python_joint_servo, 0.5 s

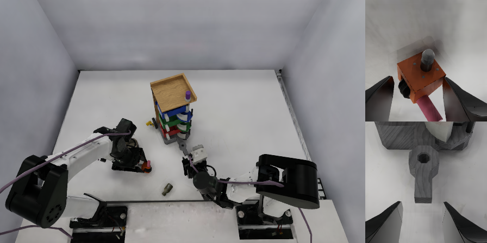R joints 73 95 18 57 49 15, 211 -28 62, 90 37 -22, 38 -92 1, 36. L joints -24 81 42 -49 8 -103, 185 160 38, -1 -16 -99, 98 -18 1, 45. Camera -109 9 852, 53 -2 -85, -2 -100 1
right.servo_j([1.282, 1.650, 0.316, 0.988, 0.858, 0.262])
right.gripper.move(0.036)
left.servo_j([-0.420, 1.420, 0.740, -0.848, 0.148, -1.805])
left.gripper.move(0.045)

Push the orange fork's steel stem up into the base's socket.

left.servo_j([-0.416, 1.368, 0.771, -0.932, 0.149, -1.800])
left.gripper.move(0.054)
